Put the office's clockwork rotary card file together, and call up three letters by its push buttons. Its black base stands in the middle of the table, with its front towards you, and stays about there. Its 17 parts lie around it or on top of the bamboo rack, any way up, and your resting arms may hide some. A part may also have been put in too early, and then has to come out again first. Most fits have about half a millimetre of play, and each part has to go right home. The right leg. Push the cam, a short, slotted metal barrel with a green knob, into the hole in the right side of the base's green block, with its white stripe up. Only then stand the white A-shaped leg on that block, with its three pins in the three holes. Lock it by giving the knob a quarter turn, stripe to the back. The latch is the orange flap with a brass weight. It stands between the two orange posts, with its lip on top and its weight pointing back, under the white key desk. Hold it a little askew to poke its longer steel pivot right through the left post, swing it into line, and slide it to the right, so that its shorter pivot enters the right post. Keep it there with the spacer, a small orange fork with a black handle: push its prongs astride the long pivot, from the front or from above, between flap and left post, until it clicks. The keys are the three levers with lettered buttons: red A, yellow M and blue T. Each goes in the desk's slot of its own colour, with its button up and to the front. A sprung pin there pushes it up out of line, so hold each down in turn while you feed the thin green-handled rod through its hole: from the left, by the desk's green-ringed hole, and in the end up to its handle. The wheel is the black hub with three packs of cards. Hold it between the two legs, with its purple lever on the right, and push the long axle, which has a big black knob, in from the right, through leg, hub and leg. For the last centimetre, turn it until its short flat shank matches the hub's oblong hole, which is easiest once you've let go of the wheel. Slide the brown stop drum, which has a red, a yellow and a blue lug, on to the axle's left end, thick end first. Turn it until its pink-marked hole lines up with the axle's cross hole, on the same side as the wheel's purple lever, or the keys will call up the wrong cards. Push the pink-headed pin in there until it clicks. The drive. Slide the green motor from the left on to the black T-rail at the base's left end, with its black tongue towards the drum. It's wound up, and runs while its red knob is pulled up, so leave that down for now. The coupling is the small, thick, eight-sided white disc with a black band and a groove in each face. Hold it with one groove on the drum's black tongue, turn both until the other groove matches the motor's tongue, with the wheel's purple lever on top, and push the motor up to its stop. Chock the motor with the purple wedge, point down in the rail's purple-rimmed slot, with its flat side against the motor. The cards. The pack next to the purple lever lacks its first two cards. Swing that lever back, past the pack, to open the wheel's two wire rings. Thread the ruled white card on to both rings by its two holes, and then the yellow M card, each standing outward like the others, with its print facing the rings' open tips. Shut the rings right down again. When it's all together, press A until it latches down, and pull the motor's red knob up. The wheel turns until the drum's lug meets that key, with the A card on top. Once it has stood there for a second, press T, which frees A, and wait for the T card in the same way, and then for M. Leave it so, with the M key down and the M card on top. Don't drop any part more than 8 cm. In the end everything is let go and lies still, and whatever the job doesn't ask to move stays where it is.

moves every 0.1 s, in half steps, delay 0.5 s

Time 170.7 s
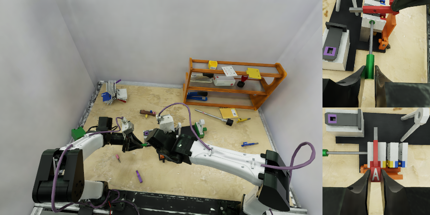C553 R506671332493570571598491518016 L477681333596527512518478404014

R496504496
R498504498
R498504498
R498504498
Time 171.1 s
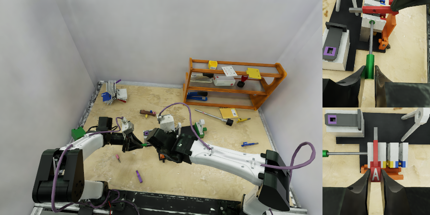C553 R506671332493570571598492518016 L477681333596527512518478404014

R498504498
hold
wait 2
R498498502499500508490
R498496504497498514490
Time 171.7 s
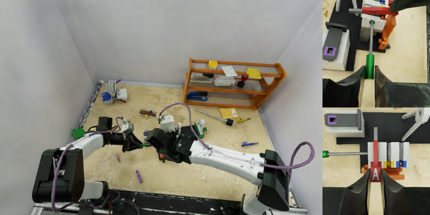C553 R506672332493570571598493517016 L477681333596527512518478404014

R498498504499498516490
R500496504500498520490
R498498502503498516490
R496502500505496514490
R494504498509496509490
